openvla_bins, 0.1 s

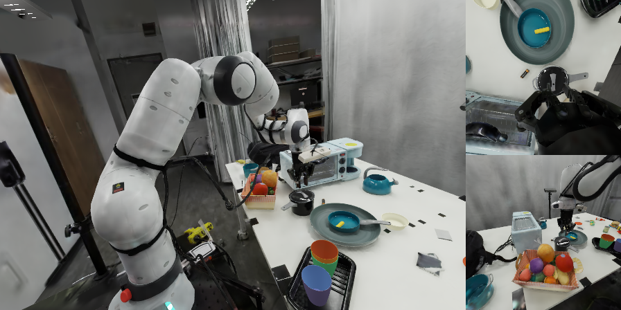R 323 136 882, 17 95 27, -93 25 -28, 37. Camera 607, -17 -93 -31

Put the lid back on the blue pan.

128 128 128 128 128 128 107
